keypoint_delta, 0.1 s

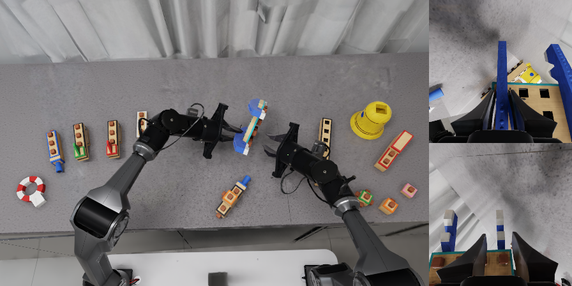R 140 790 375, -49 58 66, -28 61 -74, 31. L 52 768 386, 79 58 18, 31 -64 70, 14. Camera 888, -2 91 42, 100 2 0

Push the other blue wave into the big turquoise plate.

R500500500501498503499503497 L510493495505499477514480495
